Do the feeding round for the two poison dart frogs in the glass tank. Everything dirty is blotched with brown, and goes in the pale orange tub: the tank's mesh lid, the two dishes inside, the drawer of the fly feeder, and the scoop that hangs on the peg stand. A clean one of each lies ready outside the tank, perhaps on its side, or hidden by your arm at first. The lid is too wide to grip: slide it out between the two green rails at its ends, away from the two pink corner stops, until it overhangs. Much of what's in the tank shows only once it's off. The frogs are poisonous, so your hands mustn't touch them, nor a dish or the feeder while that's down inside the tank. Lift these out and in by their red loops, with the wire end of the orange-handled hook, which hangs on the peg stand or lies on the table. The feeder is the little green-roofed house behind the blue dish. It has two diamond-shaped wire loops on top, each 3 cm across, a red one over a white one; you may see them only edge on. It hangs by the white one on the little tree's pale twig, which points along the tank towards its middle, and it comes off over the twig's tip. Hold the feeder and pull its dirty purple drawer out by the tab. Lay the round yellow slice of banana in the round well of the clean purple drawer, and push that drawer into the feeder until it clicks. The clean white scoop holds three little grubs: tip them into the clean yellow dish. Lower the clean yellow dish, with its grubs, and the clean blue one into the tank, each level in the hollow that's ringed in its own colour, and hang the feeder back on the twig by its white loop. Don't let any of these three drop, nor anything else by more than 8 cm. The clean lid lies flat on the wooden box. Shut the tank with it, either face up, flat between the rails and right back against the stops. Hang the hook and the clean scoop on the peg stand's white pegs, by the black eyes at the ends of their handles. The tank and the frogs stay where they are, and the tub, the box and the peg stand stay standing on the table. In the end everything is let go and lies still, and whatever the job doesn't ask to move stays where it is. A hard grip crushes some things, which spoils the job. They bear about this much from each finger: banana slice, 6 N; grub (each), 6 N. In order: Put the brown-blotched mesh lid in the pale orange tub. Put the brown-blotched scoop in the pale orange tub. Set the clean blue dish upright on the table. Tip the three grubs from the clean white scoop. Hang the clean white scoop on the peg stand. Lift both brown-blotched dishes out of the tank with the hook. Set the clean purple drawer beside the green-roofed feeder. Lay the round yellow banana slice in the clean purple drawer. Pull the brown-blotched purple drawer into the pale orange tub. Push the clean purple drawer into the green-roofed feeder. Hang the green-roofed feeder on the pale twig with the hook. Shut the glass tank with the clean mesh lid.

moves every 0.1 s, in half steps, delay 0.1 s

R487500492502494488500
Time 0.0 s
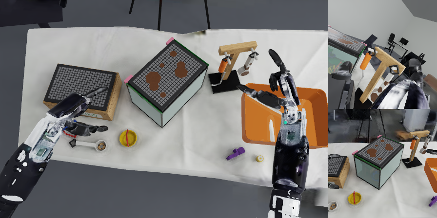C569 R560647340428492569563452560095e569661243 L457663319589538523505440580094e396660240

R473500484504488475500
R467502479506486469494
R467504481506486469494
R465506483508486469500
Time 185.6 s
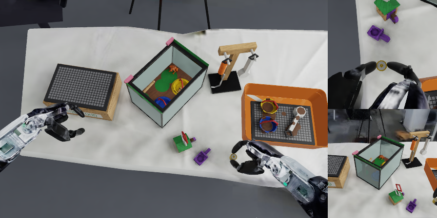C569 R546682288445583511520500598017e601625222 L441667308576564512486499599034e380627241

R456498506502478502500
R446504502500468500500
R434502506502462502500
R442502506502466502500
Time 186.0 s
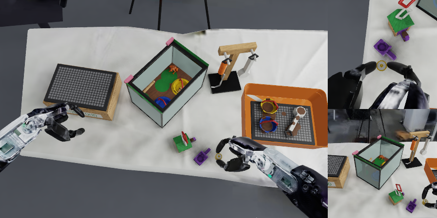C569 R536683289444583500500500600017e598629229 L441667308576564512486499599034e380627241

R462500505502478500500
R472506504502482500500
R474510504500480500500
R474510502500482500500
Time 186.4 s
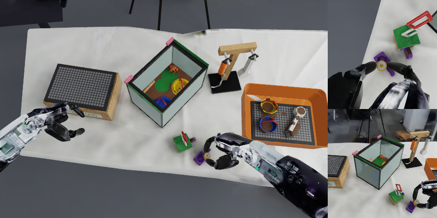C569 R529684289445583491483500599017e595632236 L441667308576564512486499599034e380627241

R480506503500488500500
R490510501500494500500
R496512503
R498512500
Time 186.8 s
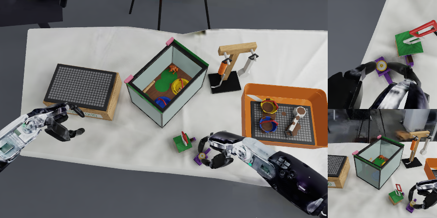C569 R526686289445583487476500597017e593633239 L441667308576564512486499599034e380627241

R498512498
R498514498
R498514498
R498508500
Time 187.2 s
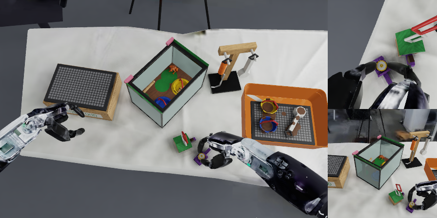C569 R526688290446583487476500597017e593634239 L441667308576564512486499599034e380627241

hold
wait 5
R500502498
R501504496500498500500
R501508496
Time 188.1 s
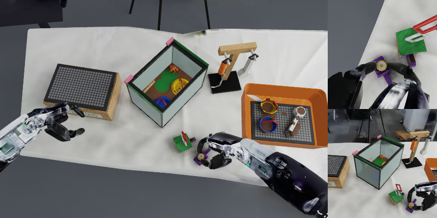C569 R526689289445583487476500597017e593635239 L441667308576564512486499599034e380627241

R502512498
R500512498
R502510498
R502506500
